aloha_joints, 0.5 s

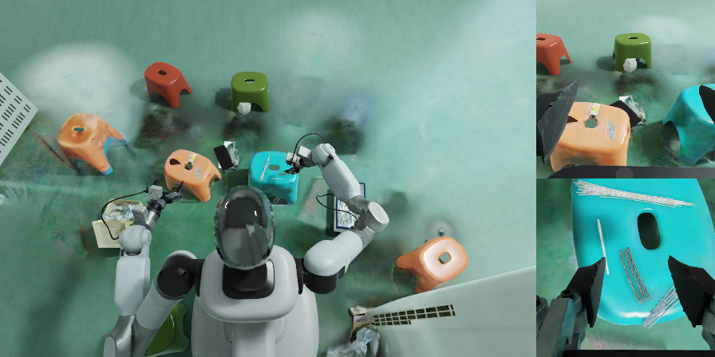R joints -9 48 -25 72 9 -23 -57, 604 -165 334, 27 49 -83, 95 -26 15, 49. L joints 102 -57 -72 -134 -49 27 17, 418 337 577, 93 -25 -26, -25 -97 1, 92. Camera -157 -40 1678, 46 -2 -89, -2 -100 1
[1.786, -0.994, -1.262, -2.336, -0.847, 0.480, 0.304, 1.00, -0.161, 0.835, -0.437, 1.265, 0.159, -0.401, -0.994, 0.53]

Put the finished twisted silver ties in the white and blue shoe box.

[1.786, -0.994, -1.262, -2.336, -0.847, 0.480, 0.304, 1.00, 0.105, 1.149, -0.683, 0.679, -0.029, -0.001, -1.327, 0.37]
